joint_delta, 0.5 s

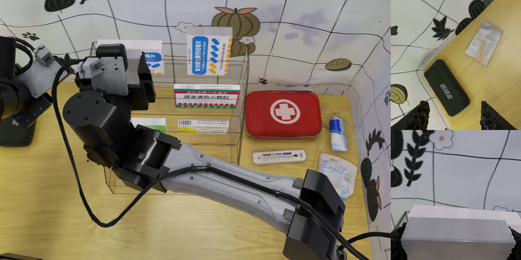R joints 66 113 103 2 66 5, 351 96 362, 100 -2 -6, -1 -100 5, 76. L joints -10 75 82 -59 -9 40, 338 279 279, 62 5 -78, -56 -66 -49, 45. Camera -47 -26 869, 45 -1 -89, -1 -100 1

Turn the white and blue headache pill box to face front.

R481392537232376766496 L327389383544353590499
